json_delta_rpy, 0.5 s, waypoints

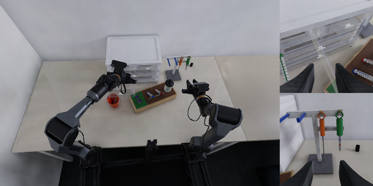R 378 -323 171, 97 12 -20, 11 -99 -7, 34. L 372 71 266, 66 -34 -67, -41 -91 6, 28. Camera -159 30 990, 50 -3 -87, -5 -100 1

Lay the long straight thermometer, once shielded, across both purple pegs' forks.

{"right": {"position": {"x": 43.7, "y": -43.8, "z": -18.4}, "rotation": {"roll": 1.4, "pitch": 3.2, "yaw": -1.2}}, "left": {"position": {"x": 17.0, "y": 24.4, "z": -17.5}, "rotation": {"roll": 3.2, "pitch": 7.7, "yaw": 8.2}, "grip": 0.23}}
